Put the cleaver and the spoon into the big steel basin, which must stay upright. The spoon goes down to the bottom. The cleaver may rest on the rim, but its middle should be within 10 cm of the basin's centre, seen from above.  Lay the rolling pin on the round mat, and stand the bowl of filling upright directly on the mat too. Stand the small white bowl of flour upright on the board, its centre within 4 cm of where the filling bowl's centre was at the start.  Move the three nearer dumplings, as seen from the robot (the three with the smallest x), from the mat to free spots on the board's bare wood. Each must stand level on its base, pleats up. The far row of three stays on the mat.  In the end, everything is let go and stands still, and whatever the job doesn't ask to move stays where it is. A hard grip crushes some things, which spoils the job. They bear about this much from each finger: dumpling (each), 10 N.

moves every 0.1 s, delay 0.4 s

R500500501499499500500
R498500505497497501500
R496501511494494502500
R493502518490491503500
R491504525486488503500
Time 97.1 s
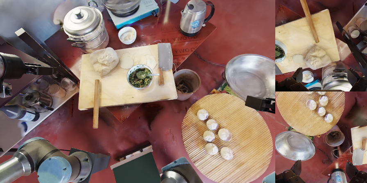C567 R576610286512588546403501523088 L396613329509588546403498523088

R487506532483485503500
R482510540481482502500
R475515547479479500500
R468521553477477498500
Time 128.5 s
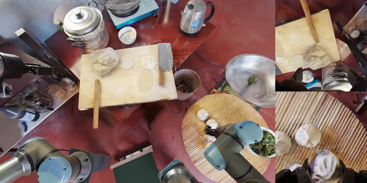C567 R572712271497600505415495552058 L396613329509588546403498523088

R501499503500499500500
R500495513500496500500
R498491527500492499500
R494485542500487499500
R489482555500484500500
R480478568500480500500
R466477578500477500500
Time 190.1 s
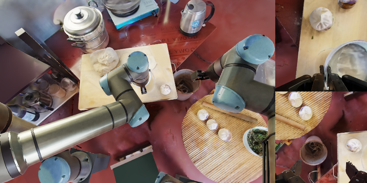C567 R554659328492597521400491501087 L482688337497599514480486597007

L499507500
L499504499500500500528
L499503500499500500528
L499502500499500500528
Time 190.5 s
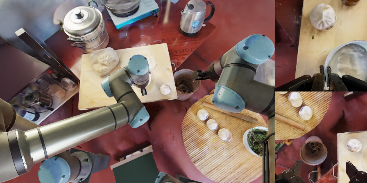C567 R554659328492597521400491501087 L482692337497599514480486597007

L499501500500500500518
L500499499500500501506
L500496499
L500490498
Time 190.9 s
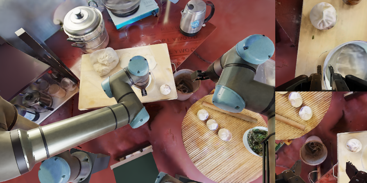C567 R554659328492597521400491501087 L482693337497599514480486597022

L500486497
L501483497
L501484498
L501484498
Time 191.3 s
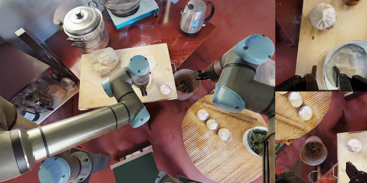C567 R554659328492597521400491501087 L482693337496599513480486597035

L501483498
L501483497500500499540
L501483498500500499540
L500490498500500500540
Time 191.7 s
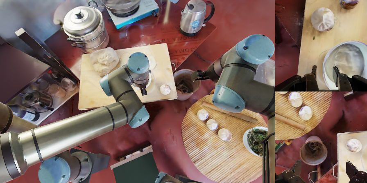C567 R554659328492597521400491501087 L482687336496599513480486597035

L500495499500500500540
L500500499500500500529
L500500500500500500517
L500501500500500500505
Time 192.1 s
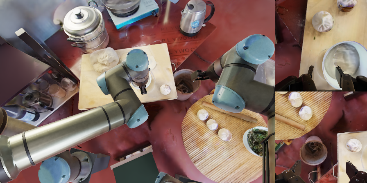C567 R554659328492597521400491501087 L483681335497599514480486597052

hold
hold
L482483509501493497500
L439447527505475490500
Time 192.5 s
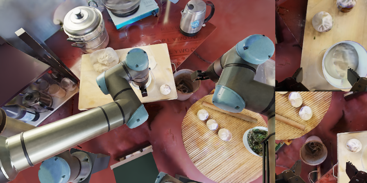C567 R554659328492597521400491501087 L483681335497599514480486597087

L399417537509460484500
L424439525507470488500
L447461512505480492500
L479486504502492498500
L483489503502494498500
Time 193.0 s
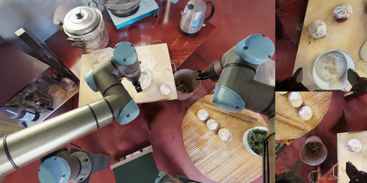C567 R554659328492597521400491501087 L470669341502598517461485591087

hold
hold
hold
hold
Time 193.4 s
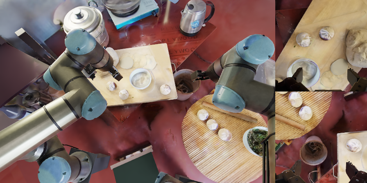C567 R554659328492597521400491501087 L451655346506597524438484577087

hold
hold
hold
hold
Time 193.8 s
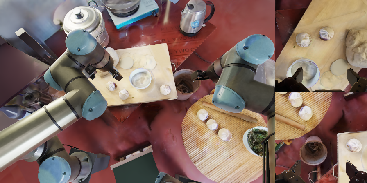C567 R554659328492597521400491501087 L451655346506597525439484577087

hold
hold
hold
hold
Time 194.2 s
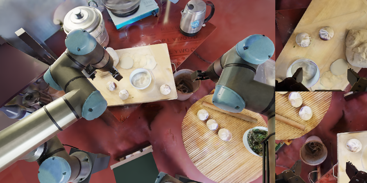C567 R554659328492597521400491501087 L451655346506597525439484577087

hold
hold
hold
hold
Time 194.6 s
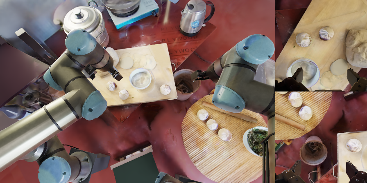C567 R554659328492597521400491501087 L451655346506597525439484577087

done
